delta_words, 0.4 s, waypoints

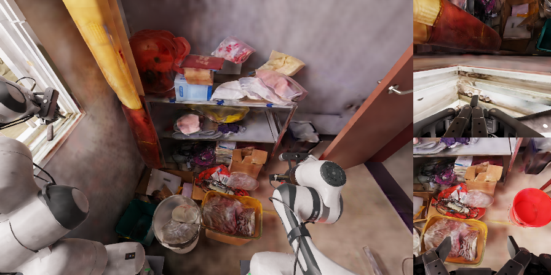R 359 722 411, 3 89 46, 100 -1 -4, 89. L -664 529 616, 2 87 49, -3 49 -87, 0. Camera 1524, 1 73 68, 100 -1 0

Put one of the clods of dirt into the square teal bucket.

L right 4 down 15 tipaway 0
